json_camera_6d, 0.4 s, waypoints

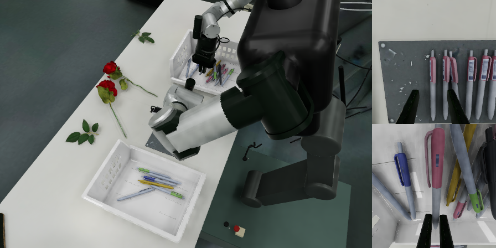R 80 -266 1321, -9 67 74, 87 41 -27, 10. L -49 24 1143, -19 48 86, 38 -77 51, 44. Camera 1007, 0 -55 -84
{"right": {"position": [0.080, -0.266, 1.321], "rotation": [0.487, -0.616, 0.619, 0.869, 0.413, -0.272], "gripper": 0.010}, "left": {"position": [-0.049, 0.024, 1.143], "rotation": [-0.905, -0.424, 0.033, 0.379, -0.771, 0.512], "gripper": 0.044}}

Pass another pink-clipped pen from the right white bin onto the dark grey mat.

{"right": {"position": [0.080, -0.266, 1.321], "rotation": [0.487, -0.615, 0.620, 0.869, 0.414, -0.273], "gripper": 0.000}, "left": {"position": [-0.017, -0.003, 1.132], "rotation": [-0.938, -0.320, 0.133, 0.346, -0.893, 0.289], "gripper": 0.046}}
